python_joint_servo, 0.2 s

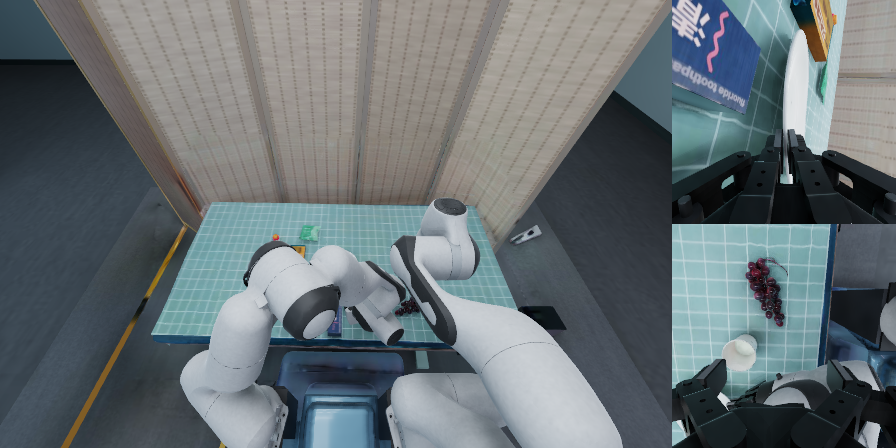R joints 1 -41 1 -154 0 112 46, 326 -243 296, -2 0 -100, -100 -1 2, 85. L joints -37 30 -18 -132 92 109 68, 433 -36 52, 79 43 -44, 40 19 90, 4. Camera -74 3 1061, 62 1 -78, 1 -100 0
right.servo_j([0.011, -0.709, 0.015, -2.688, 0.007, 1.962, 0.796])
right.gripper.move(0.085)
left.servo_j([-0.648, 0.521, -0.306, -2.304, 1.598, 1.911, 1.190])
left.gripper.move(0.004)

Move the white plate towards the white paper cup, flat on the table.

left.servo_j([-0.631, 0.581, -0.303, -2.252, 1.600, 1.946, 1.165])
left.gripper.move(0.000)
